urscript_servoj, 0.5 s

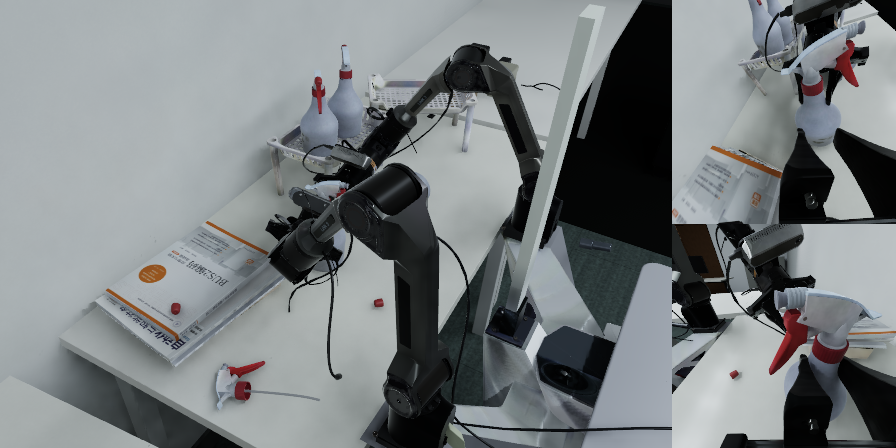R joints 15 121 -61 -86 -67 36, 341 0 120, 5 96 -28, 100 -5 -1, 35. L joints -9 99 -40 77 -48 -19, 327 80 129, 42 -79 -46, -90 -27 -35, 38. Camera -174 795 834, 41 -67 -62, -85 -52 0
servoj([0.2615, 2.1205, -1.0676, -1.5022, -1.1728, 0.6289]) # right
rq_move(163) # right
servoj([-0.1590, 1.7319, -0.7053, 1.3510, -0.8330, -0.3323]) # left
rq_move(155) # left

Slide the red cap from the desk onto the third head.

rq_move(255) # right
servoj([-0.4469, 1.5856, -0.6266, 0.8415, -0.1964, 0.4222]) # left
rq_move(157) # left
